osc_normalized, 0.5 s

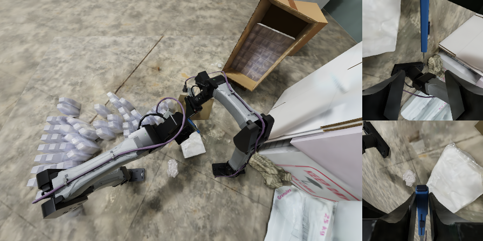R 303 -63 185, -17 67 -73, 42 -62 -66, 18. L 192 -67 235, 39 -55 -74, 41 -62 67, 60. Camera 64 2 742, 36 -4 -93, -6 -100 3

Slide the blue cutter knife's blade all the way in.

[0.000, 0.000, 0.006, 0.013, -0.003, 0.018, 1.00, 0.010, -0.020, -0.021, -0.016, 0.002, 0.008, -0.37]
